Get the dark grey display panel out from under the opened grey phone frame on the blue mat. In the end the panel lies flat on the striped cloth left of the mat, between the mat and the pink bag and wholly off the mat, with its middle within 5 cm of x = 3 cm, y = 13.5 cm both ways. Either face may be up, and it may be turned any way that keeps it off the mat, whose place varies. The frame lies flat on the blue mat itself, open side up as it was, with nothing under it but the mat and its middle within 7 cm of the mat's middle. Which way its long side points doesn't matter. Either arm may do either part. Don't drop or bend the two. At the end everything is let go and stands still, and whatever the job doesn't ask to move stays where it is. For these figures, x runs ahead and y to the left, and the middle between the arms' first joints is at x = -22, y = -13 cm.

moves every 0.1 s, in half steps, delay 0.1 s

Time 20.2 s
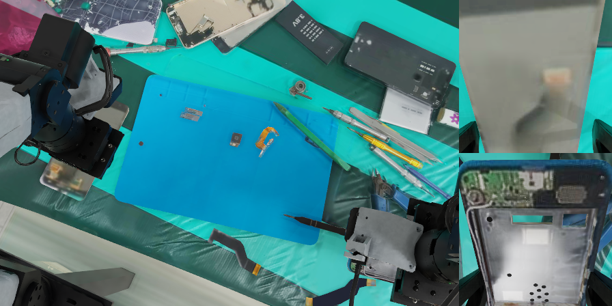C579 R558669251498600498526502597073 L450686289501600496592498460080

R500500500
R504500499
hold
hold
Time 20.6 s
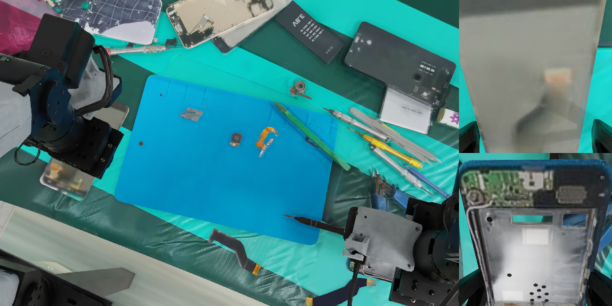C579 R557669251499600498526502597073 L450686289500600496592498460079

hold
R480502509 L498482501
R460502519 L498464501
R423504534 L495422504
R398506547 L491380512
R379510561500508500500 L487336528509500501508
R369510573502514499500 L482316528510500503508
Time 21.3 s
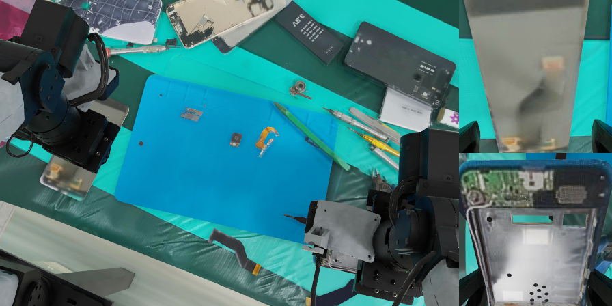C579 R542670255499600497520503598073 L450674292502600496592497460082

R363510579502518499500 L478330514504500505513
R361510580504520499500 L475348503498500507509
R360510578502520499500 L474386488495500508508
R361512574502520499500 L476412485493500509500
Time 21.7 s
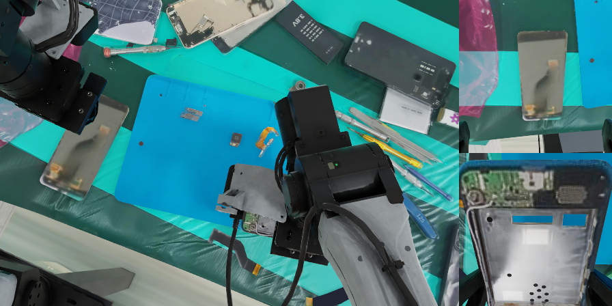C579 R518671267499600498521502598073 L449651299503600501592498460096

R371514566500518500500 L481446482493500509500
R384518555497516499500 L481464483496500508500
R419538536497514497500 L484474486500500506500
R446558522495512498500 L487476492502500506500
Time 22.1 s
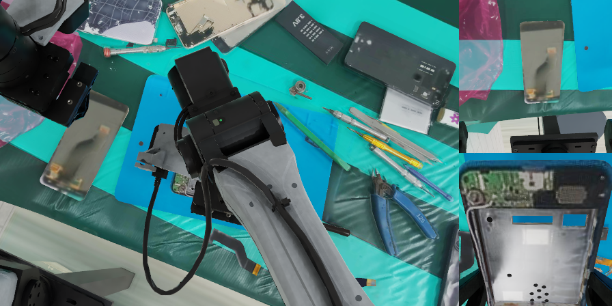C579 R498673278499600501525500597073 L448647297501600496591497460097

R476564509495510498500 L489476498504500505500
R489560510497506499500 L489476500506498504500
R493548509 L490480502506498504500
R493544505 L494486500
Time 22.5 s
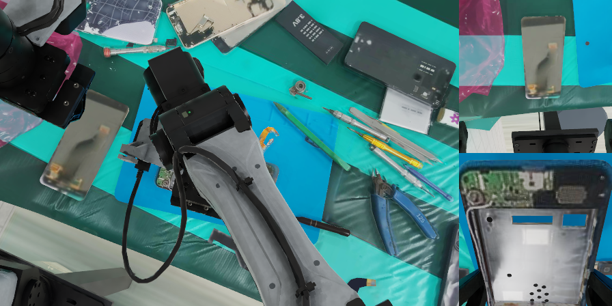C579 R496679278500600499528501596073 L448645297500600496591498460097

R493540505 L496490499
R494538502 L497492499
R496536501 L500494500
R496534499 L500496500
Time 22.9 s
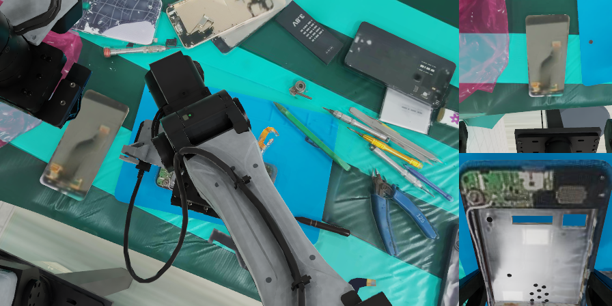C579 R495682279499600500528501596073 L447644297499600497592500460097

R496530499
R496528499
R497526499
R497526499
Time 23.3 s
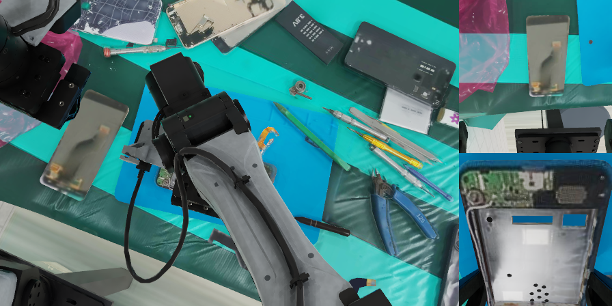C579 R495683279499600500528500596073 L447644297499600498592500460097

R497526497
R497526497
R499522496
R497512499
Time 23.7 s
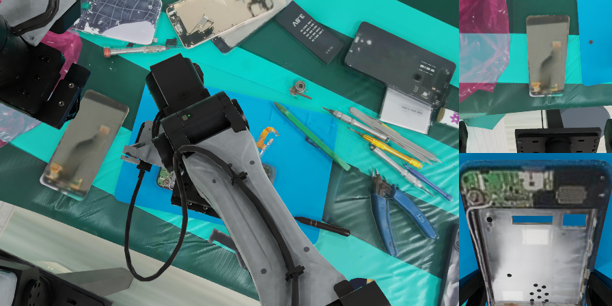C579 R495686279500600498529502596073 L447644297499600498592500460097

hold
hold
hold
R498500501500500500514
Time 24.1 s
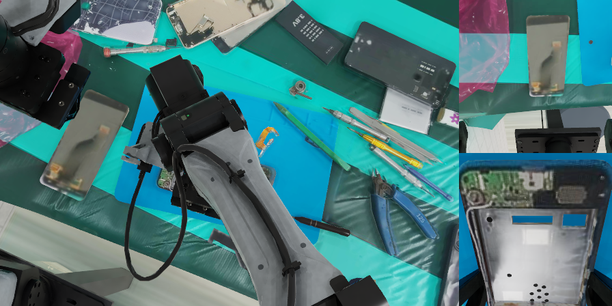C579 R495686279500600498529502596073 L447644297499600498592500460097

R498500501500500500514
R499500503502500499509
R501500508
R502482510
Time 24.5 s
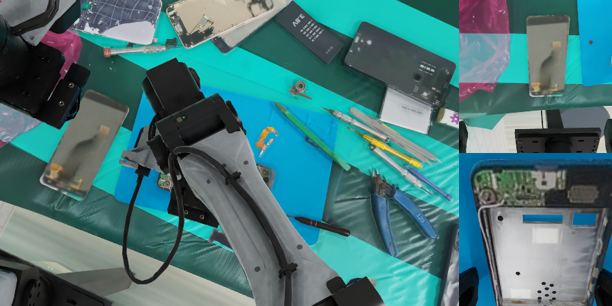C579 R495686277501600497528503596085 L447644297499600498592500460097

R502466510
R501436508503500501506
R501406508503500501506
R504396501502500499508
R509398490499500498505
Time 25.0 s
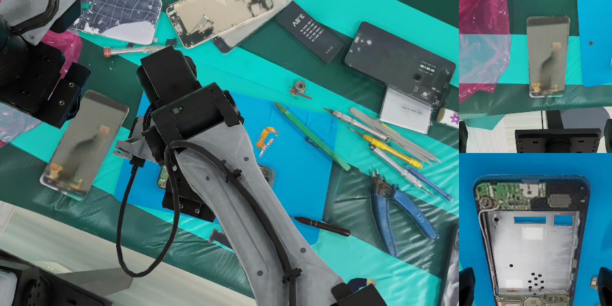C579 R493678281499600500528501596093 L447644297499600498592500460097

R515414482
R515422482
R514436484
R512448487
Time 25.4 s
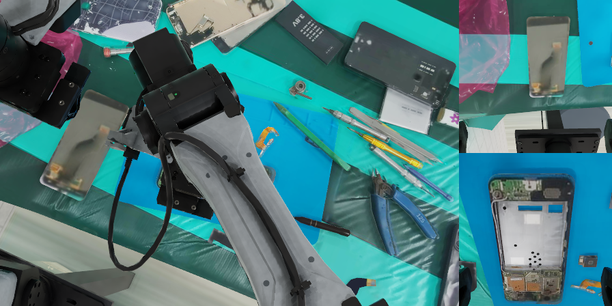C579 R493672280500600498528502596095 L447644297499600498592500460097

R511454490
R510456492
R509456495
R509456495
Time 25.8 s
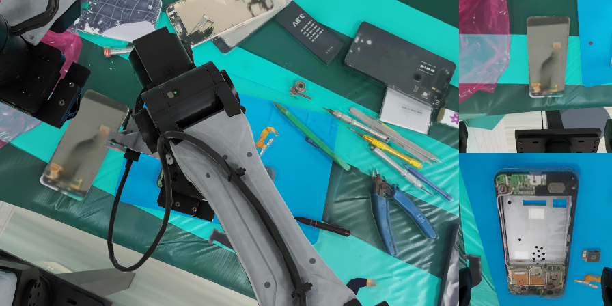C579 R494671279501600496528504596095 L447644297499600498592500460097

R506462498505500502500
R504474499
R502492499
R502504499
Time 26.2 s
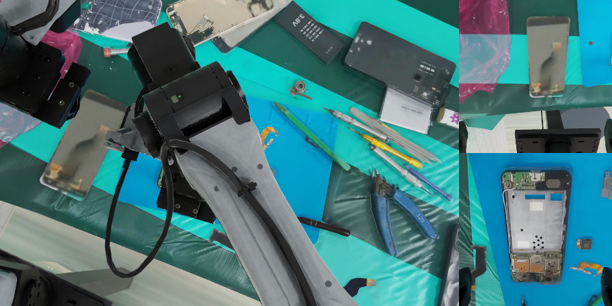C579 R494665279500600499528501596095 L447644297499600498592500460097

R502508499
R501508502
R501506502
R501506502
R501506502
R501506502
R500506500
R500506500
R500506500
R500506500
R500506500
R500506500
R500506500
R500506500
R500506500
R499506498
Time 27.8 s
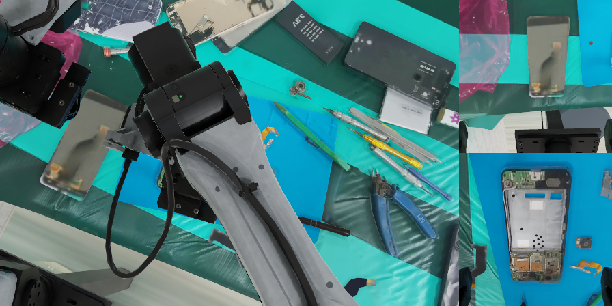C579 R494665279500600499528501596095 L447644297499600498592500460097

R501504497
hold
hold
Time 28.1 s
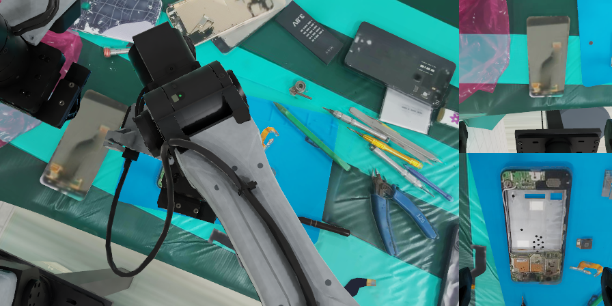C579 R494666279500600499528501596095 L447644297499600498592500460097

done
